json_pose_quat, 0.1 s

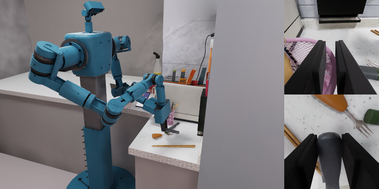R 493 -61 81, 11 9 -99, 11 99 10, 24. L 469 120 96, 95 -10 -29, -10 -99 1, 9. Camera 746 -1150 695, -32 88 -34, 94 34 0
{"right": {"position": [0.493, -0.061, 0.081], "rotation": [0.051, 0.058, 0.996, 0.046], "gripper": 0.024}, "left": {"position": [0.469, 0.120, 0.096], "rotation": [0.036, 0.803, -0.038, 0.594], "gripper": 0.009}}

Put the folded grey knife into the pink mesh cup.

{"right": {"position": [0.496, -0.033, 0.106], "rotation": [0.003, 0.167, 0.979, 0.119], "gripper": 0.020}, "left": {"gripper": 0.006}}
